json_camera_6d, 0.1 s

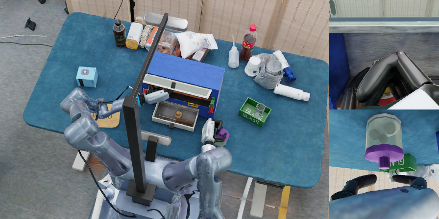R 259 94 1887, 75 0 66, -40 -80 45, 27, tips -2 94 117, -15 119 145, -20 78 90, -37 80 83, -54 81 72. L 0 -140 1924, 28 -80 53, 96 25 -14, 47, tips 1 91 128, 19 129 152, 19 79 82, 36 83 73, 54 83 67. Camera 1787, 0 -49 -87
{"right": {"position": [0.259, 0.094, 1.887], "rotation": [-0.530, 0.598, 0.601, -0.398, -0.801, 0.447], "gripper": 0.027, "thumb": [-0.002, 0.094, 0.117], "index": [-0.015, 0.119, 0.145], "middle": [-0.020, 0.078, 0.090], "ring": [-0.037, 0.080, 0.083], "little": [-0.054, 0.081, 0.072]}, "left": {"position": [0.000, -0.140, 1.924], "rotation": [0.022, -0.545, -0.838, 0.959, 0.250, -0.137], "gripper": 0.047, "thumb": [0.001, 0.091, 0.128], "index": [0.019, 0.129, 0.152], "middle": [0.019, 0.079, 0.082], "ring": [0.036, 0.083, 0.073], "little": [0.054, 0.083, 0.067]}}

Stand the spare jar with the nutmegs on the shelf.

{"right": {"position": [0.259, 0.094, 1.887], "rotation": [-0.530, 0.598, 0.601, -0.397, -0.801, 0.447], "gripper": 0.032, "thumb": [-0.002, 0.095, 0.117], "index": [-0.015, 0.118, 0.145], "middle": [-0.020, 0.078, 0.090], "ring": [-0.037, 0.080, 0.083], "little": [-0.054, 0.081, 0.072]}, "left": {"position": [0.000, -0.141, 1.921], "rotation": [0.012, -0.544, -0.839, 0.958, 0.246, -0.145], "gripper": 0.055, "thumb": [0.001, 0.091, 0.128], "index": [0.019, 0.128, 0.152], "middle": [0.019, 0.079, 0.082], "ring": [0.036, 0.083, 0.073], "little": [0.054, 0.083, 0.067]}}
